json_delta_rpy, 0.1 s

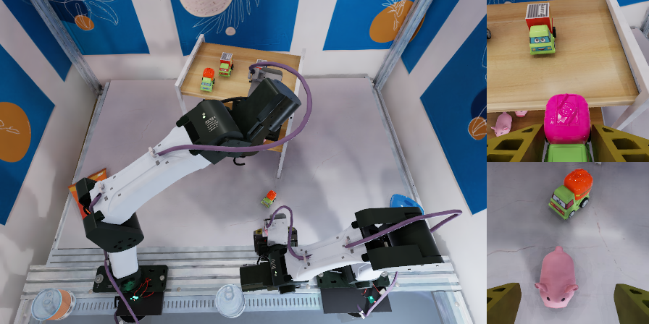R 114 -95 47, 78 3 -62, 6 -100 4, 64. L 297 -56 379, 82 -21 -54, -28 -96 -5, 30. Camera -110 -11 850, 50 0 -87, -2 -100 -1

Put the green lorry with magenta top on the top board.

{"right": {"position": {"x": 1.6, "y": 0.9, "z": -4.0}, "rotation": {"roll": -0.1, "pitch": 0.0, "yaw": 0.0}}, "left": {"position": {"x": 7.7, "y": -1.8, "z": -2.9}, "grip": 0.26}}
